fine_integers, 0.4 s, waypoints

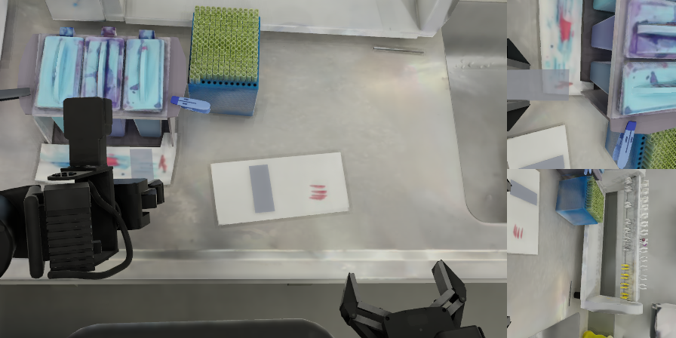R 262 -235 131, 96 12 -25, 13 -99 0, 107. L 368 83 80, 44 -24 -86, -5 -97 24, 31. Camera 124 -4 850, 34 -8 -94, -2 -100 8
26177,-23546,13078,-24230,-1568,-18709,10660,36816,8284,8050,28163,97,6708,3051

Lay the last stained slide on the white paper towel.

26177,-23546,13078,-24230,-1568,-18709,10660,37122,-839,6783,29008,1026,2365,2024
